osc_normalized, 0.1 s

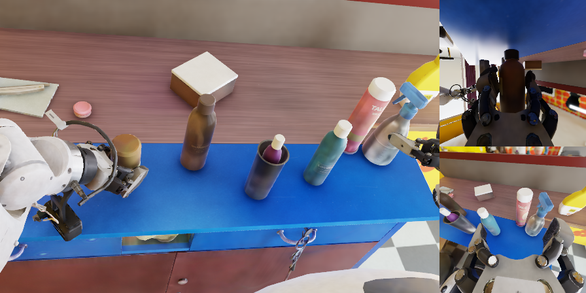R 456 -337 1080, 93 28 -24, 29 -96 1, 120. L 467 166 947, 44 -63 -64, 82 57 0, 53. Camera -1 198 1588, 61 -25 -75, -15 -97 19

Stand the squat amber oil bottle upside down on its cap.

[0.000, 0.000, 0.000, 0.000, 0.000, 0.000, -1.00, -0.001, -0.001, -0.009, 0.000, -0.002, -0.003, 0.44]
